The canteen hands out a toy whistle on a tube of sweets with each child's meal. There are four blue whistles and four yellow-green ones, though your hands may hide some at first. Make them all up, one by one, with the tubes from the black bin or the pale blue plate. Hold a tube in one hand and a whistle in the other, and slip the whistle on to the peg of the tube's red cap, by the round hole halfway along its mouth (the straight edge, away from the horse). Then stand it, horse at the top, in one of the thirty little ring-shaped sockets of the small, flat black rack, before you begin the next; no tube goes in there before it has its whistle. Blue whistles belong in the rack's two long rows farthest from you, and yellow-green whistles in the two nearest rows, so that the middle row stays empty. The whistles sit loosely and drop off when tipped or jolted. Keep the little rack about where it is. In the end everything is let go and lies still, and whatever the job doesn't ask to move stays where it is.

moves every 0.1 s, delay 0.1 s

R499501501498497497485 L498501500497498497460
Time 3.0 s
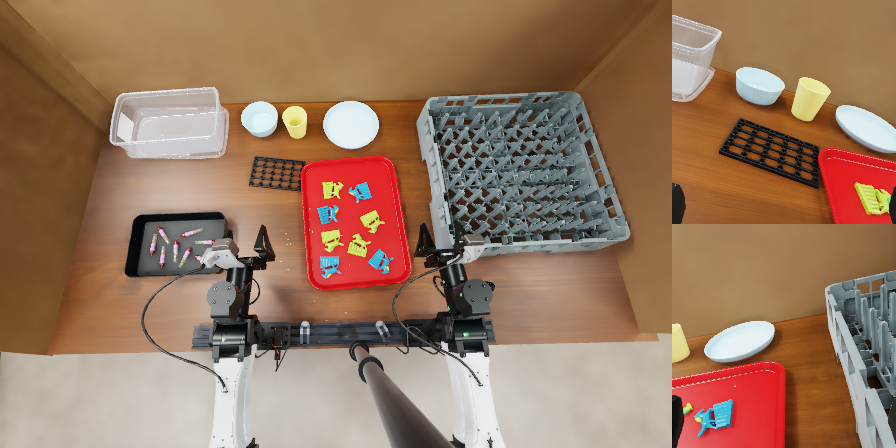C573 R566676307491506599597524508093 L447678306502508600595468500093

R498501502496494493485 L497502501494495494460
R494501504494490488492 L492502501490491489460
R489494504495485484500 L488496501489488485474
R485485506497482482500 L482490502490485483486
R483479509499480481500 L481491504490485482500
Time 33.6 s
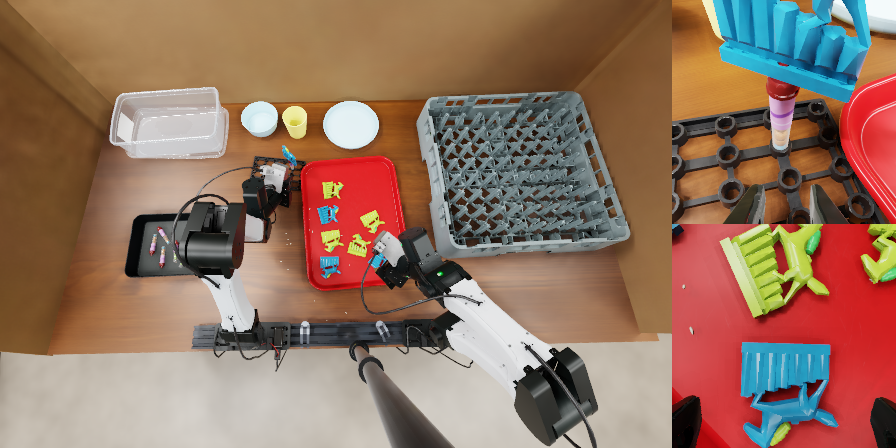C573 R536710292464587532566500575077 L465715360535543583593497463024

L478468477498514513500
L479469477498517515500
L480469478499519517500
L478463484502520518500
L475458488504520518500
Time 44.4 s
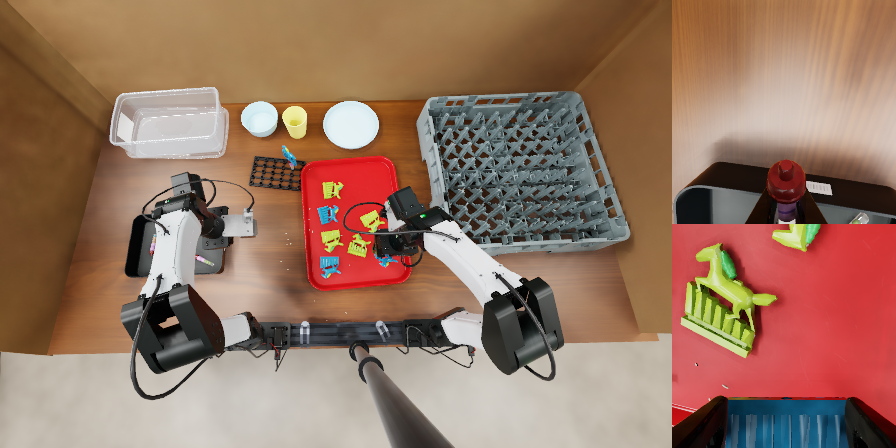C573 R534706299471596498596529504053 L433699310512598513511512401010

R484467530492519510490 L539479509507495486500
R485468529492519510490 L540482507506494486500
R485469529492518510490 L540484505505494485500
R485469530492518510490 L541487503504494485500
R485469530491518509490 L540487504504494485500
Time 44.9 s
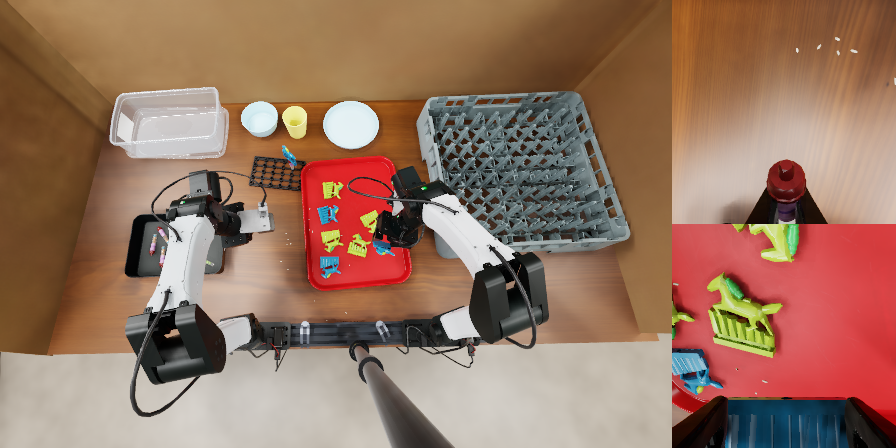C573 R534702303466593484592529473053 L448694311527595519517515403010

R485470530491519509490 L541487504504495485500
R486471530492519509490 L540487504504495485500
R486471529492519509490 L540487504503494485500
R487471529491519509490 L540488503503494485500
R486472529491519508490 L541488503502494485500
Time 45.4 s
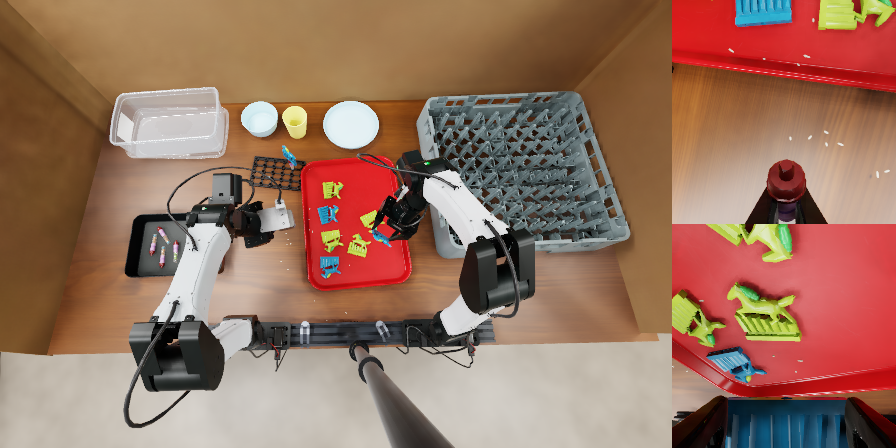C573 R533697308458587472581521446053 L464692312540588524523515404010

R487473529491519508490 L540488502502494485500
R487474528491520508490 L540489503501494485500
R487474527491520508490 L539489502501494485500
R487474527491520508490 L539490502501495485500
R487475527491520507490 L538490501501495485500
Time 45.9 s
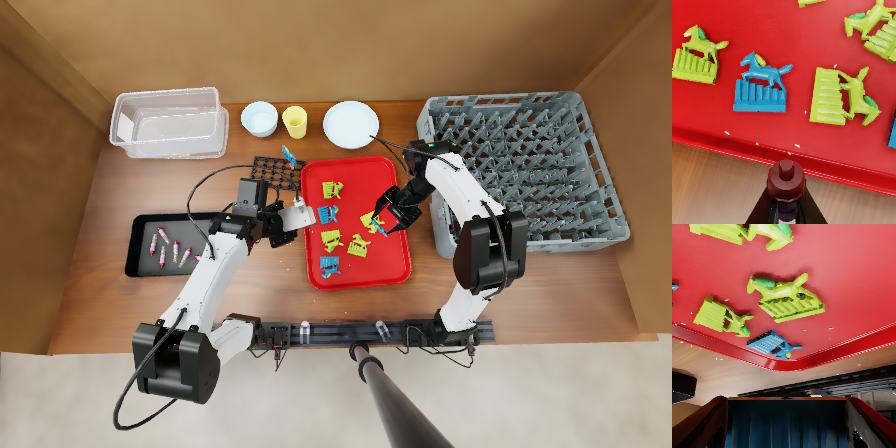C573 R532693312449579465566509426053 L479690313552581528528515405010

R487476527490520507490 L538490502500495485500
R488476525490520507490 L538491502500494485500
R488477525490520507490 L537492503500494484500
R488476525490520507490 L535494502498494484500
R488477524489520507490 L533496502497494485500
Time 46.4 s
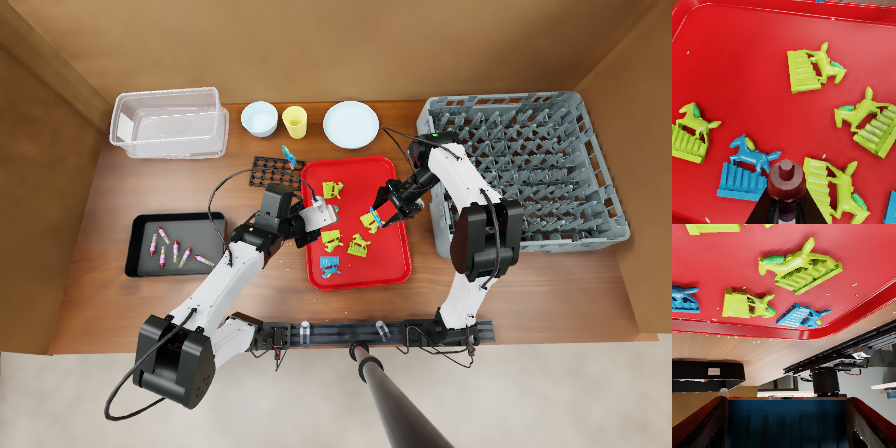C573 R530690316438568462544490411053 L497688315566567535535514407010

R488478523489520507490 L532499503497495486500
R488478523489520507490 L530503503497495486500
R487478523489521507490 L527505505497495487500
R487479522488521507490 L524505505497494487500
R487480521488521507490 L521506507497494488500
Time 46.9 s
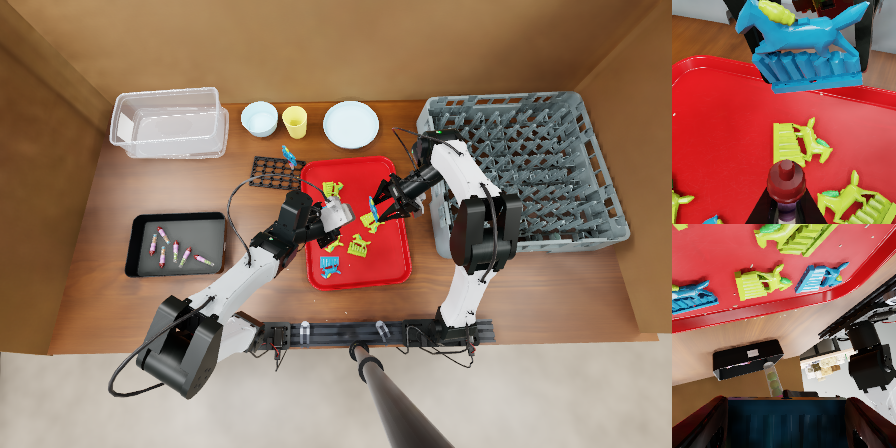C573 R528688319428559463524472407053 L511687316576552539540510409010

R490483518493515506490 L512506506496494493500
R490485514492515506490 L509506508497494493500
R490487512491515505490 L510503510500494492500
R491486511492513505490 L508504509499495493500
R491483511495511505490 L505508508498496497500
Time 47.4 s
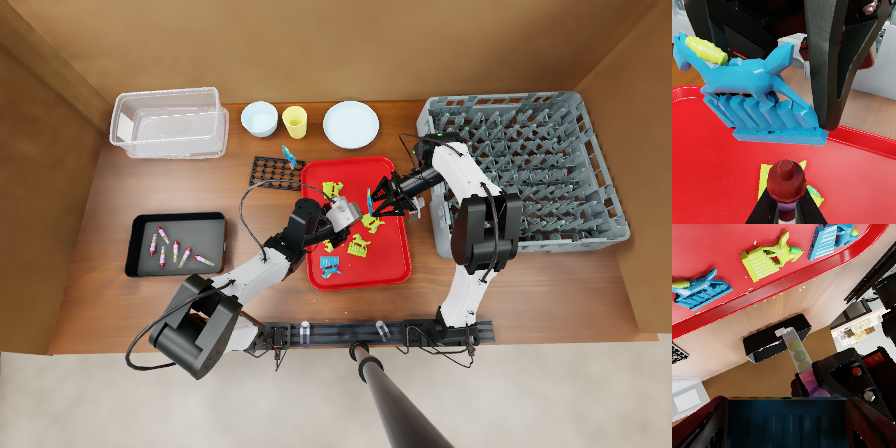C573 R526687322420551469507457410053 L518688317582540541543504410010

R491483510498508505490 L504505510499496498500
R490484509500507505490 L505504511500497499500
R490484509501506505490 L505503511501497499500
R489483508502506505490 L506500513502497499500
R489481508502505505490 L506498514503497498500
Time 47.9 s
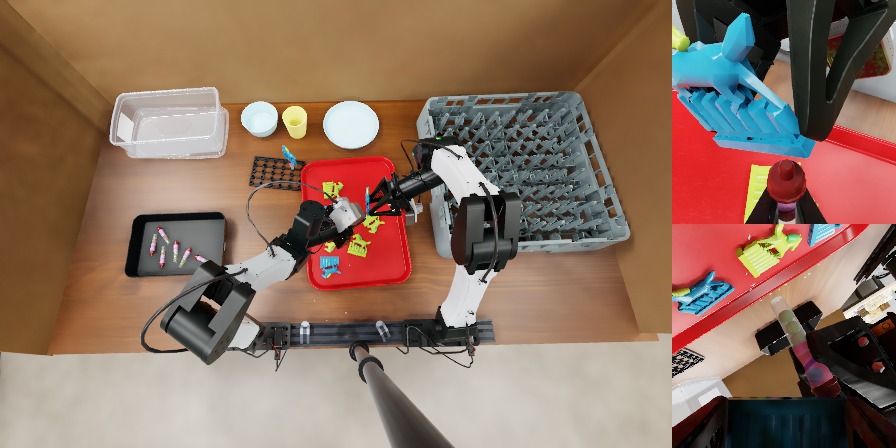C573 R524689323416547472497446416053 L521692318583539541545498411010

R490478507503504505490 L506495512503497498500
R490476507505503505490 L506492510503498498500
R490475507507502506490 L505491508503499498500
R490475507508501506490 L505490508504500498500
R490474507508501506490 L506490508504500499500
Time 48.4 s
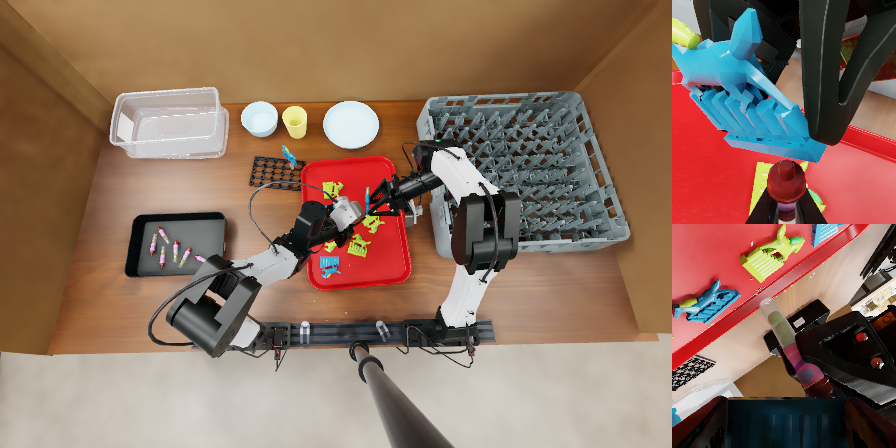C573 R525690323416547473493442419053 L521694319581539543547497412010

R490474507509501506490 L506490508504500499500
R490475506508500506490 L506490507504500499500
R491481504505500505490 L505491505503501499500
R497492504503499502490 L500495504
R501498504 L498499502
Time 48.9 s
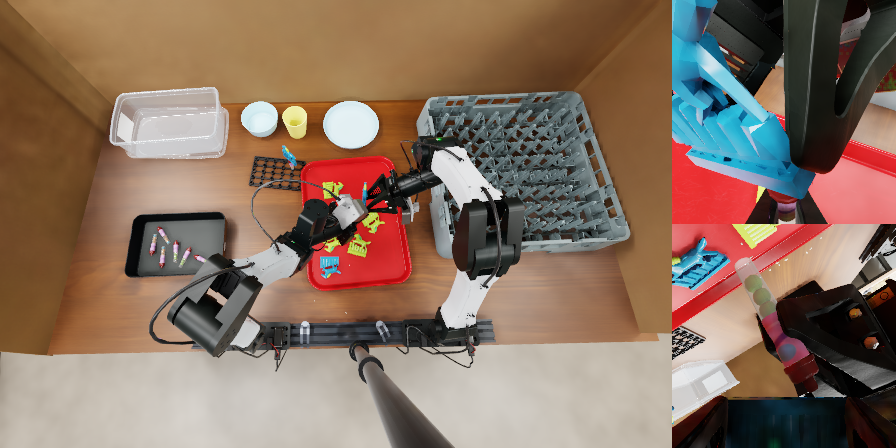C573 R522684324413544477496447416053 L523692320582537543547499412010

R502500503 L498501501
R502503502 L498501501
R503504501 L498501501
R502504500 L498501501
R502505500
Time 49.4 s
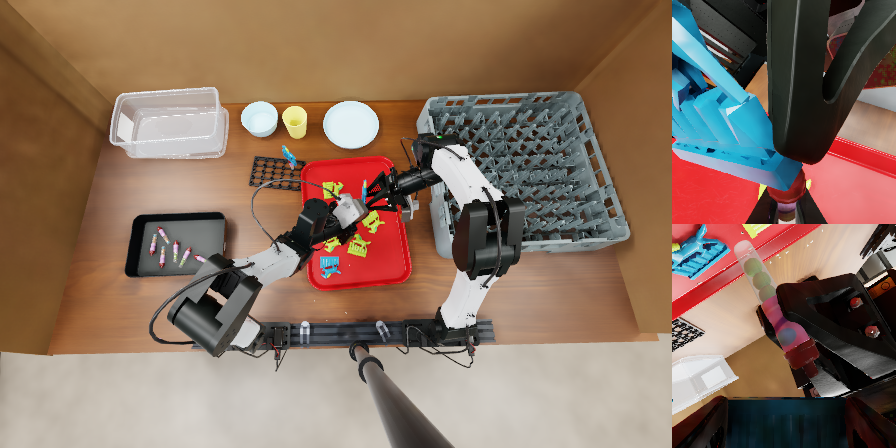C573 R521682325413543477496448415053 L523691320582537544547500412010

R502505500
R502504501
R501504500
R500503500
R500503500
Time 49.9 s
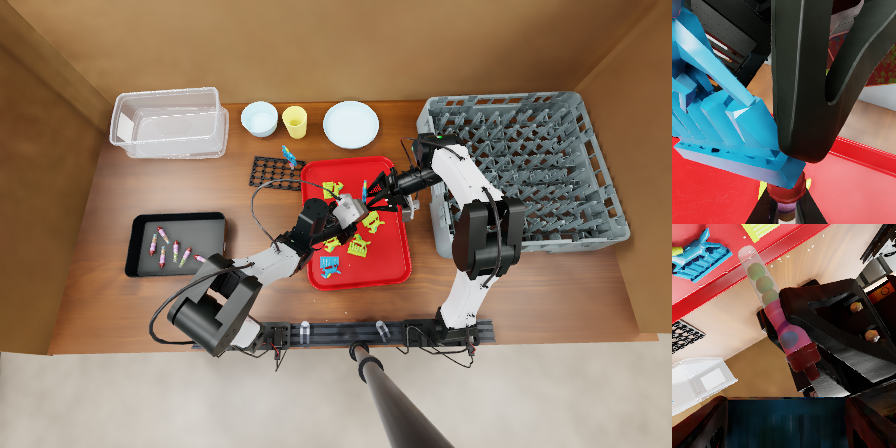C573 R522683325413544477496449414053 L523691320582537543547500412010

R500503500
R500503500
R500502500
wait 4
L500504500
L500508500
L498508499
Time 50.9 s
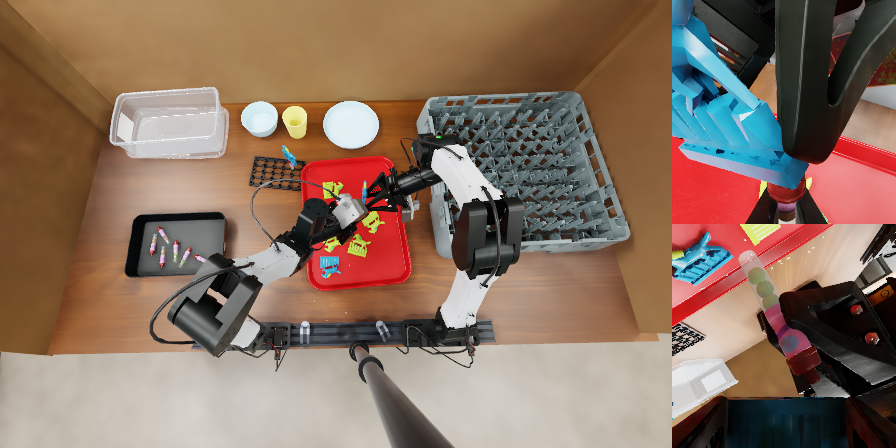C573 R522683325413544477496448415053 L523691320582537543547500412010

L495507498
L494503495
L493503491
L493503488
L494498493
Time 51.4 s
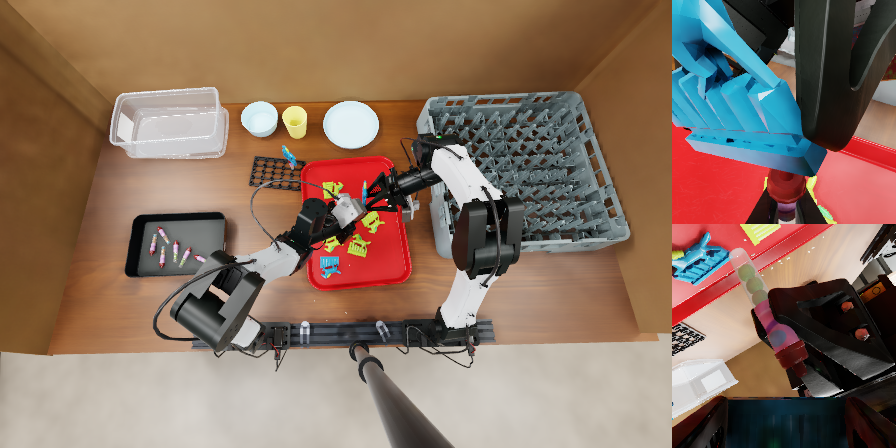C573 R522683325413544477496448415053 L522693321582537544547500412010

L496492498
L497492499
L499490499
L500489500503500498500
L500489500503500498500
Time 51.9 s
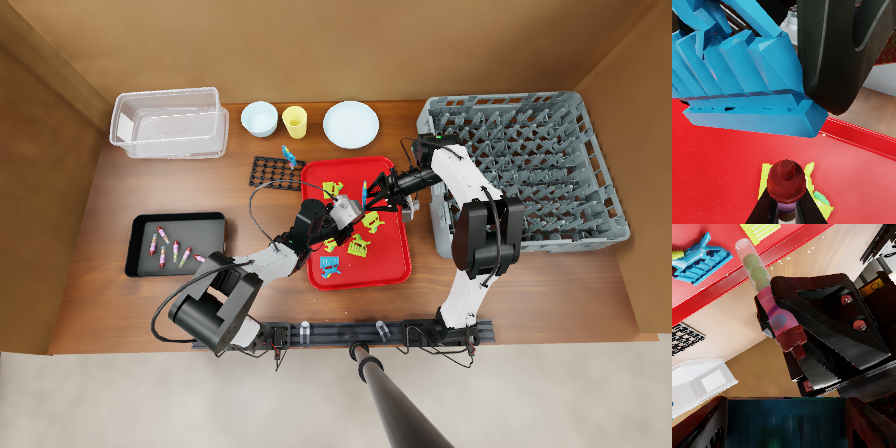C573 R522683325413544477496448415053 L521694320582539543547498412010

L500489500503500498500
L500489500503500498500
L500491499
L500494499
L500498499
hold
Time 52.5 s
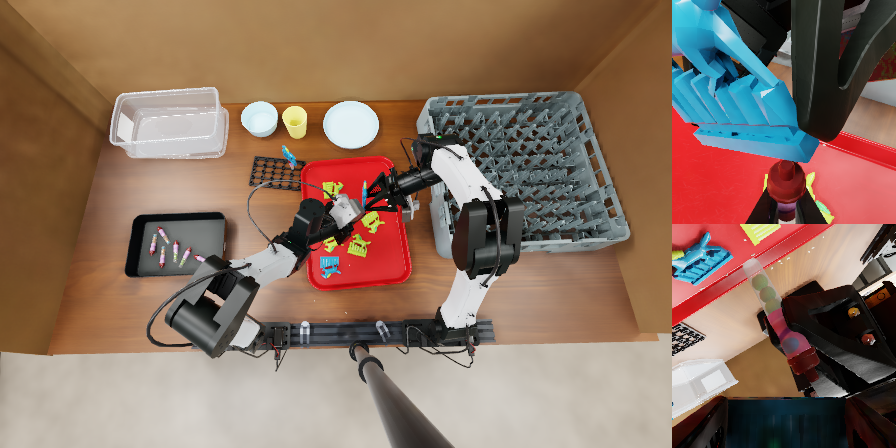C573 R522683325413544477496448415053 L521691320582537544547500412010

L500502499
L499502499
L499502499
L499502499
L499502499
L500502498
L500502499
L499502499
L499501501499498500500
L498499504499497500500
L498499506500496500500
L498498509500495500500
L499498510500495500500
L499497512500494500500
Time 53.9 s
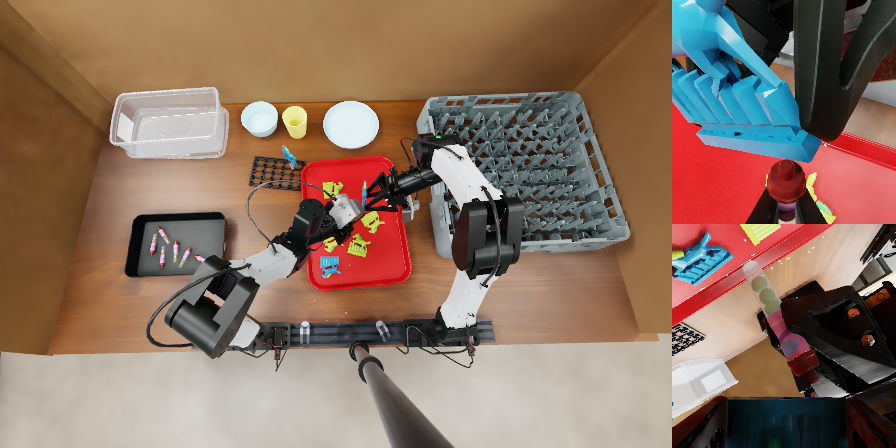C573 R522683325413544477496448415053 L521691321582536544548500412010

L500497513500494500500
L500497514500494500500
L501496515500495500500
L502496515500495500500
L502496515500495499500
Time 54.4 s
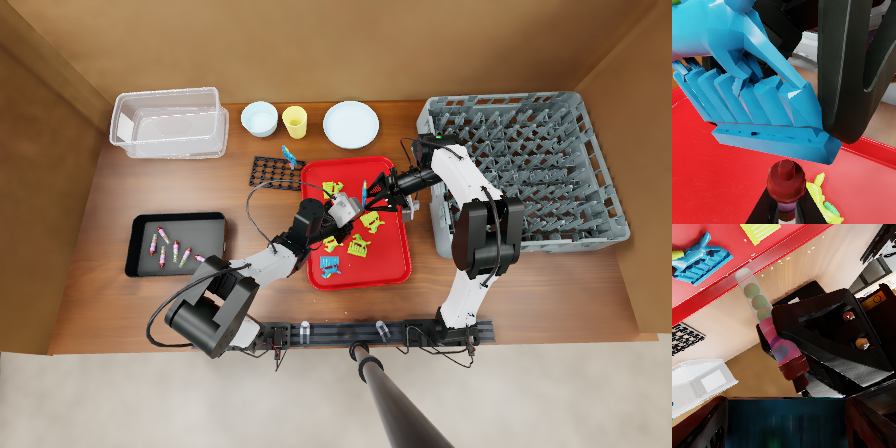C573 R522683325413544477496448415053 L520691322580536547550501414010

L501499513499495500500
R500500500506498501490 L501499512499496500500
R500501500512495503490 L502498511499496500500
R500501500516492504490 L502498511499497500500
R501500499519491505490 L502497511499497500500
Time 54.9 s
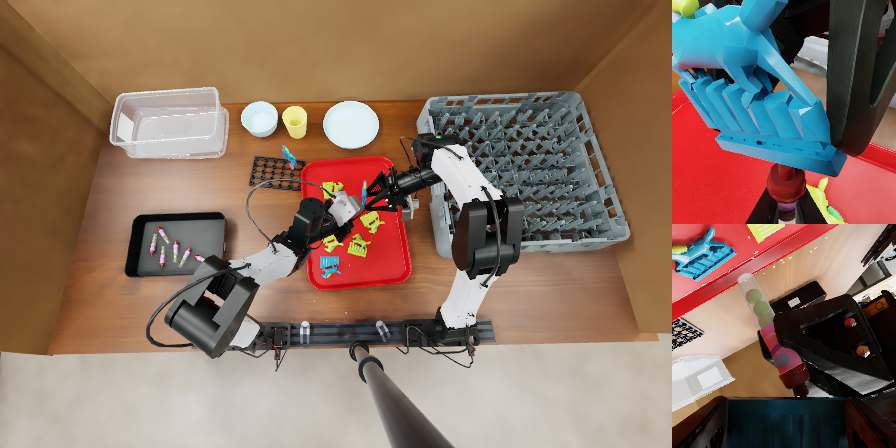C573 R522683325413544477499453412053 L520691323580536548551500414010

R501500499520490505490 L502497510
R500500498520490505490 L503496509
R500501498521489505490 L503495509
R500501498521489505490 L503495508500498499500
R501501499521489505490 L503494508
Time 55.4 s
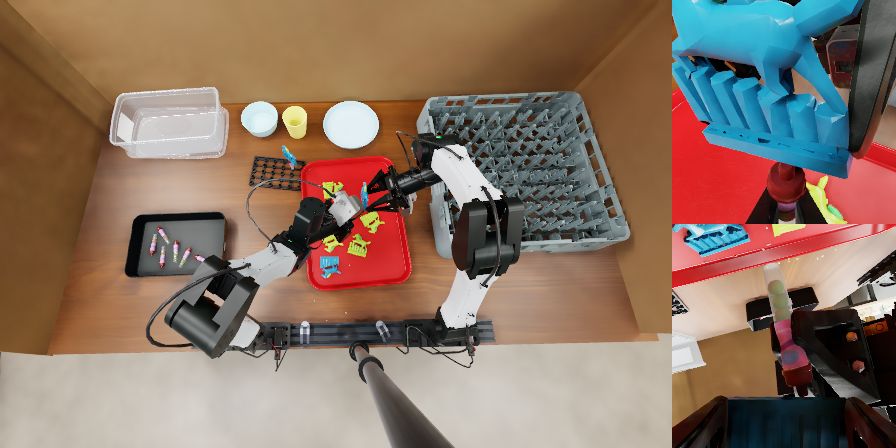C573 R522683325413544477512474404053 L520691323580537548551500414010

R501501499521489505490 L503494507
R501501499516492504490 L503494507
R501501499510495502490 L503495507
R501501499505497501490 L503494507
R501502498503498500490 L503495507
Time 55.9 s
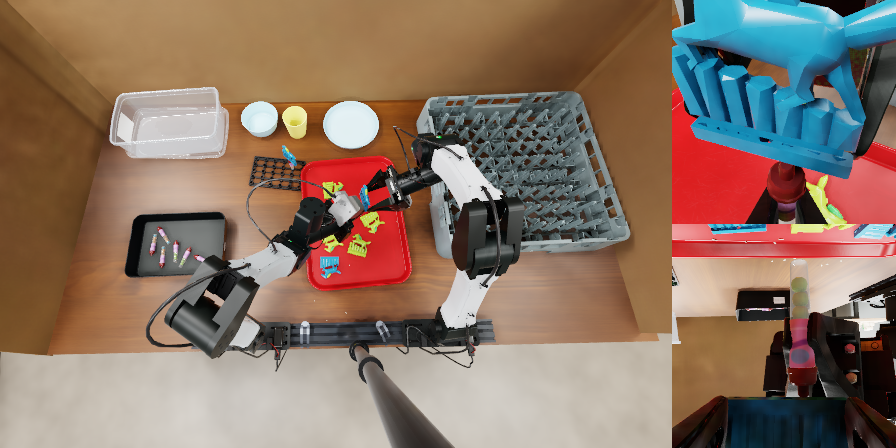C573 R521683325413544477523494403053 L520691323580537548551500414010

R500502499 L503495507
R501502499 L502495507
R501503499 L502496506
R502503499 L502496505
R502504499 L501497503
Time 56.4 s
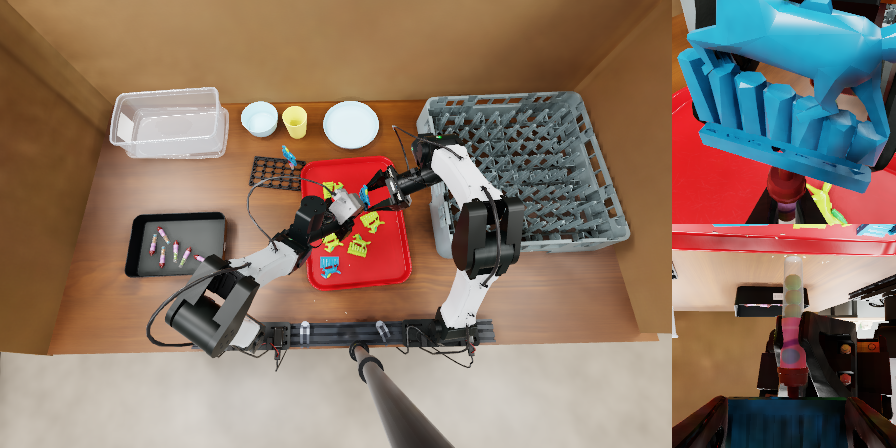C573 R521683325413543477523496403053 L520690324579537549553499415010

R502503499 L501497502
R501503499
R501502499
R501502499
R501502499
hold
R500501499499500499515
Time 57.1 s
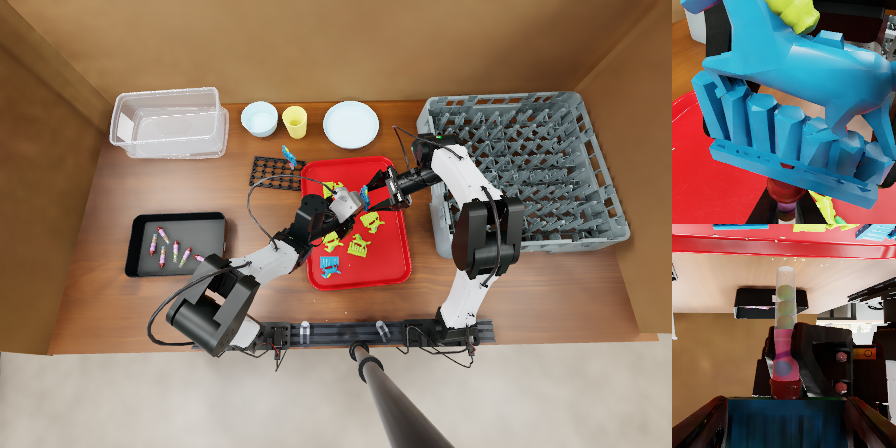C573 R521683325413543477524496403053 L521690325579537549553499415010

R500501499499500499515
R500501499499501500511
R498497501 L499505497
R498494501499501503500 L499505497
R497493502500501503500 L499505498
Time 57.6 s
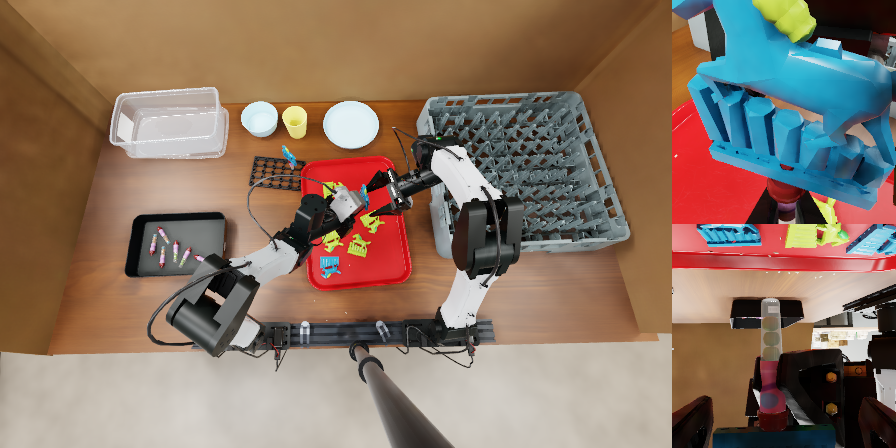C573 R522685324415547476525495403067 L521688325579535550553500415010

R504492505501501503500 L499505498
R512492507 L499504498
R524490511 L499503498
R533490516504501502500 L499503499
R538490520507504501500 L496502500
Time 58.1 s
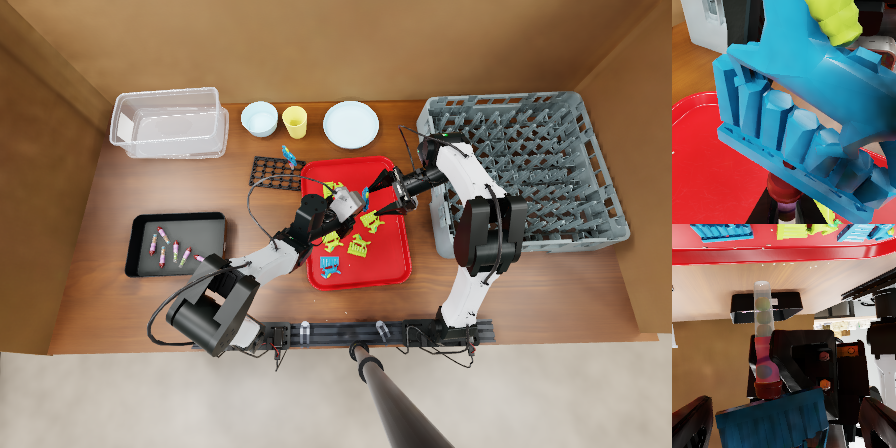C573 R527682324413543475522489403067 L521689325579536549553500415010

R540490521508507500500 L493502500
R540489520507509499500 L492503499
R540487520505513499500 L486503501
R539485520504515499500 L482503502500500501500
R531484516504513499500 L483503500
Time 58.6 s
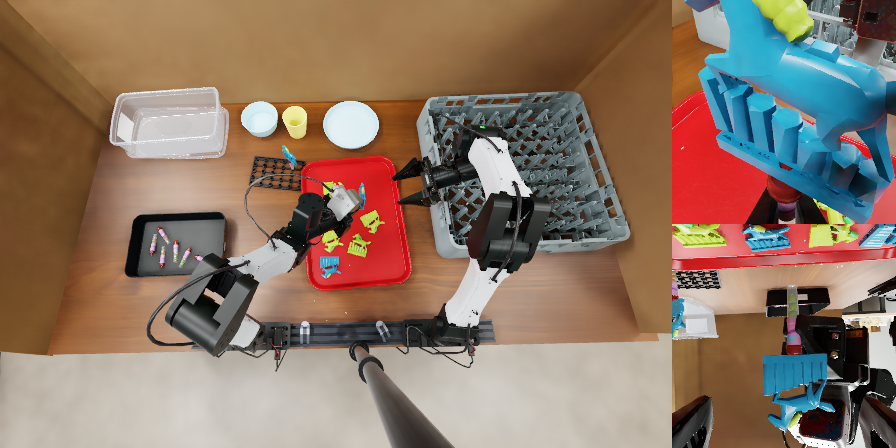C573 R543679331410543489508492401067 L518689327578536551555499416010

R525480515504514499500 L479502501501498500500
R521476515505515499500 L473501504501495500500
R514476509503511500500 L466501510502492500500
R507480502500507501500 L463498514503491499500
R501488499500503501500 L471498510503494499500
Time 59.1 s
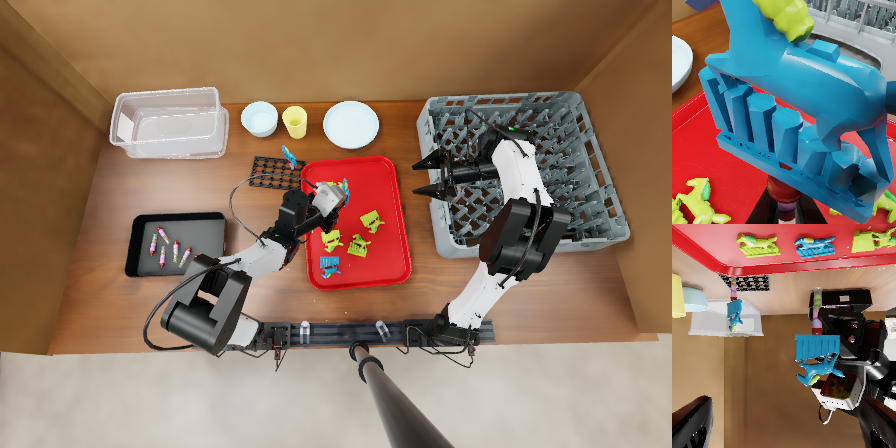C573 R552677337411545505492496400067 L509692331573538556561498421010

R500490499 L471499510502494500500
R500490499 L470500512502494500500
R500490498 L474500509502496500500
R500491498 L473503511502496500500
R501493499 L472506512502496500500
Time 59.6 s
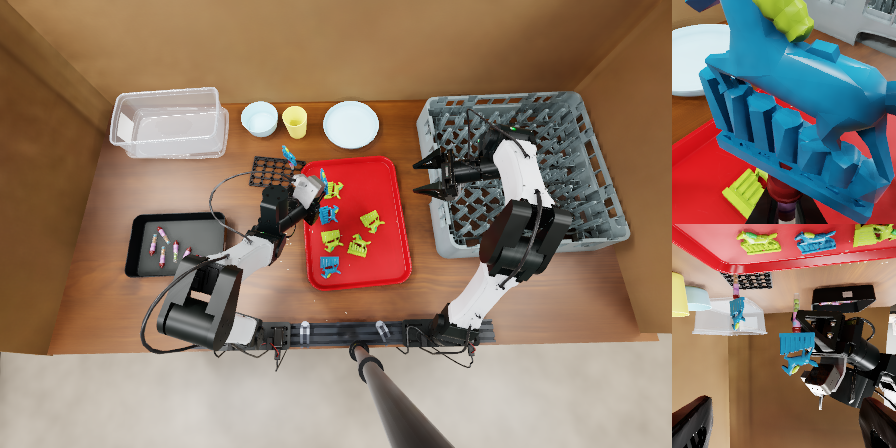C573 R552675337411545506490495401067 L494692339564537567572499431010

R501497499 L476508510501497500500
L475510512500496501500
L473509515500496500500
L477506515501496500500
L477504519502496500500
